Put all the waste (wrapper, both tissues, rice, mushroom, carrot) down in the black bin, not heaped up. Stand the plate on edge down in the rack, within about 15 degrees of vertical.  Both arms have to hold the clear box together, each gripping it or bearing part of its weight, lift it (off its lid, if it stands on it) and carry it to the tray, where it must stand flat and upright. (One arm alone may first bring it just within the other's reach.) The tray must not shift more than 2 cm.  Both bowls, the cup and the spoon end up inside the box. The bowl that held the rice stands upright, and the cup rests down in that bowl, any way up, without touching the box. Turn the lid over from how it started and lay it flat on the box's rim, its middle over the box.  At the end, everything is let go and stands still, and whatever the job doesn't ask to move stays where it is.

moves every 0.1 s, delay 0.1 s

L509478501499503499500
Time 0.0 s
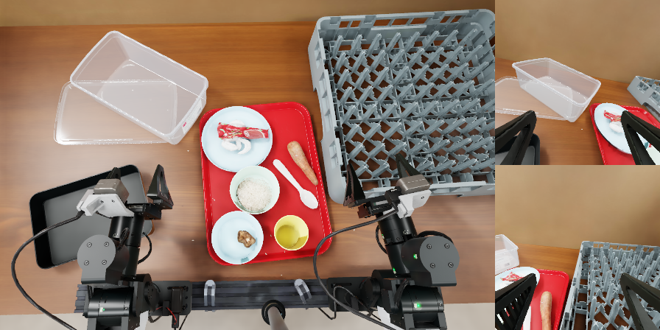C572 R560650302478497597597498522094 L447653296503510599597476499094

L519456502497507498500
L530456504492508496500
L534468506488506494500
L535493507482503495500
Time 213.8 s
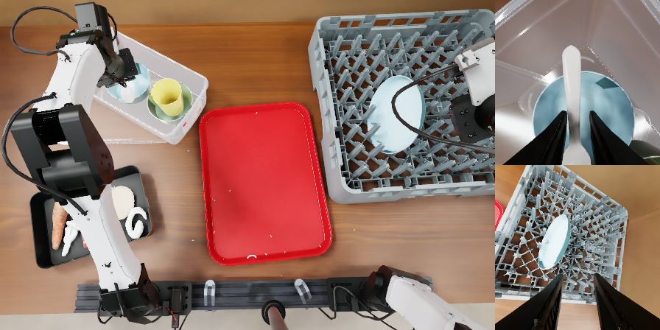C572 R597628316515576563587460529035 L418683368487592536593499537027

hold
hold
hold
hold
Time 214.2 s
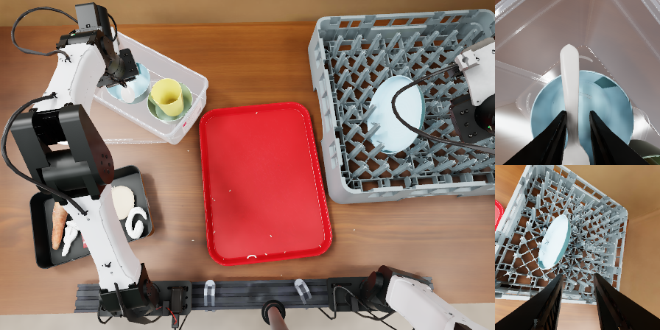C572 R597628316515576563587460529035 L419684368488592536593498536027

R493488504501499501500
R486475508502498501500 L500502500
R484466511504498502500 L500502500
R476474516504497503500
R469488518502496505500
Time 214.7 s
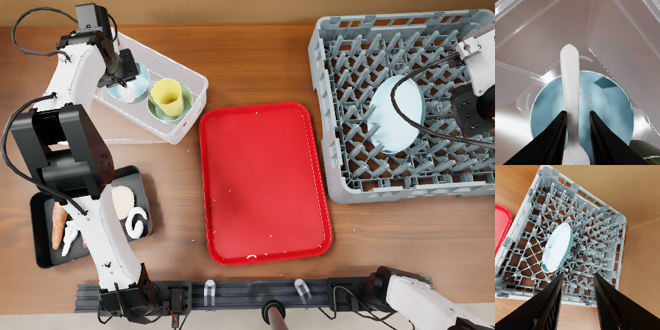C572 R591620319510575566586460531035 L419684368488592536593498536027

R462498520500495506500
R476500514499498505500
R476500514500499505500
R471500515501498505500
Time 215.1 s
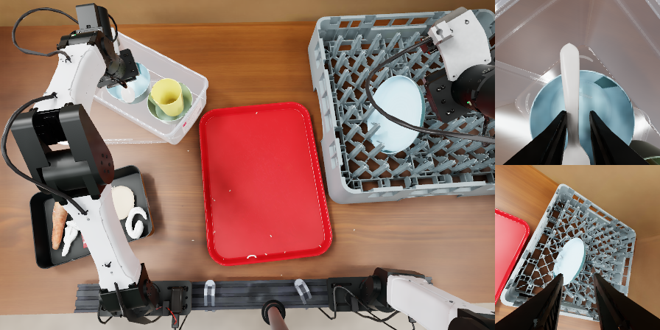C572 R580621323502576565586465538035 L419684368488592536593498536027

R463501519501496506500
R475500515501498505500
R475501516500499505507
R470501517501497505507
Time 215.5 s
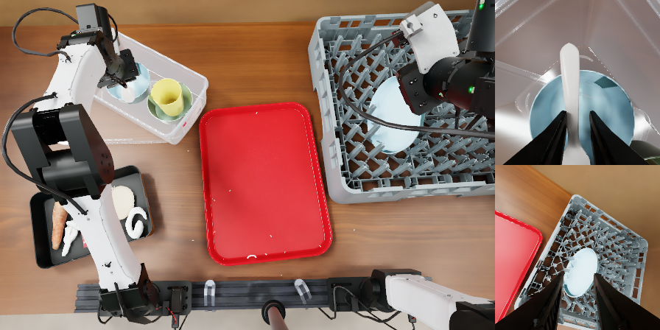C572 R569623327495576565585470543038 L419684368488592536593498536027

R462503521501495506500
R474503515500497505500
R473503515500498505500
R468502517501496506500
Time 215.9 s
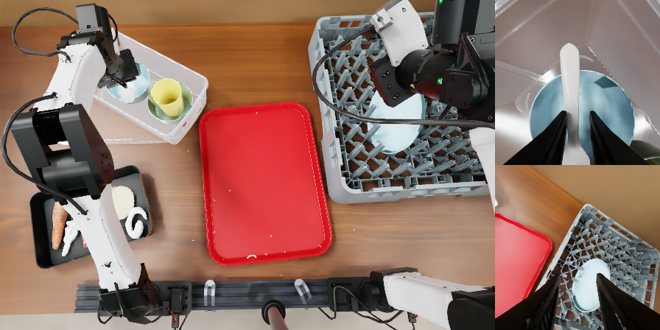C572 R560625332488576564584473547041 L419684368488592536593498536027

R459504519501495507500
R471505514500496506500
R470505514500496506500
R466504515500495507500
